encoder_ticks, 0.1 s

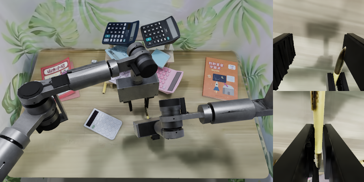R joints -6 91 16 -77 43 84 -93, 359 20 52, 40 12 -91, -19 98 4, 9. L joints -2 89 -18 -48 -84 86 -77, 426 61 62, -13 -4 -99, 17 -98 1, 56. Camera 118 81 779, 46 -2 -89, -2 -100 1
1975,3080,2227,1172,2533,3000,987,9,2023,3060,1842,1501,1096,3027,1177,56

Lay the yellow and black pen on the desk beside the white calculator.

1975,3074,2222,1162,2537,2998,975,0,2023,3056,1845,1495,1099,3026,1194,55
